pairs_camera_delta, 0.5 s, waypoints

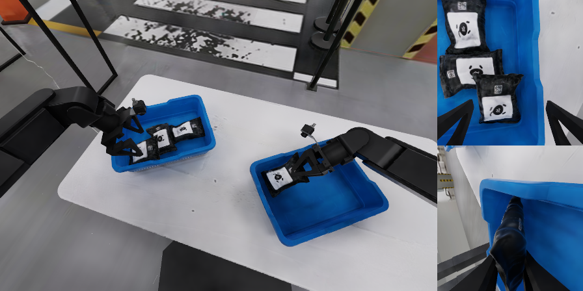R 213 78 544, -76 51 39, 56 22 80, 25. L -232 -12 567, 46 48 75, 21 76 -61, 88. Base. Camera 600, 0 -50 -87

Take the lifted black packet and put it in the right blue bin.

R: position x=-2 y=+4 z=+11 rotation rx=-0.3 ry=+0.2 rz=+0.0 grip=-6 | L: position x=-11 y=-2 z=+5 rotation rx=-0.8 ry=-0.7 rz=+0.3 grip=+2 | base forward=+0 left=+0 turn_left=+0.0
